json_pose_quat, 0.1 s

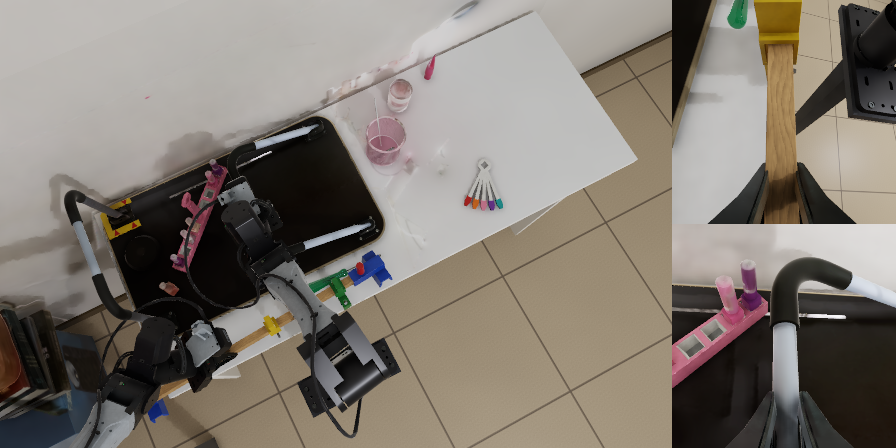R 411 -218 116, 77 -8 -64, -1 -99 12, 15. L 153 -55 95, -11 -74 -67, -97 -6 23, 16. Camera 15 -224 1249, 23 -12 -97, -45 -89 0
{"right": {"position": [0.411, -0.218, 0.116], "rotation": [0.056, 0.904, 0.019, 0.423], "gripper": 0.015}, "left": {"position": [0.153, -0.055, 0.095], "rotation": [0.347, 0.697, -0.590, 0.214], "gripper": 0.016}}

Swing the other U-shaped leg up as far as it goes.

{"right": {"position": [0.408, -0.234, 0.152], "rotation": [-0.032, 0.905, -0.017, 0.423], "gripper": 0.000}, "left": {"rotation": [0.346, 0.696, -0.591, 0.214], "gripper": 0.000}}
